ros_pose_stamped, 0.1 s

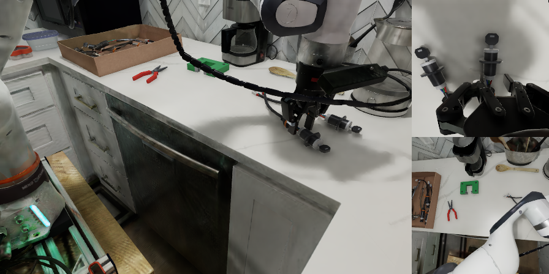R 568 -357 32, -1 1 -100, -95 32 1, 42. Camera 37 -607 392, 54 61 -58, 75 -67 -2
pose: {position: {x: 0.5682, y: -0.3569, z: 0.0321}, orientation: {x: 0.584, y: -0.812, z: -0.009, w: 0.001}}
gripper: {position: 0.0417}

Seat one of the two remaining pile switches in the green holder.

pose: {position: {x: 0.5723, y: -0.3659, z: 0.0187}, orientation: {x: 0.583, y: -0.812, z: -0.001, w: 0.004}}
gripper: {position: 0.0414}
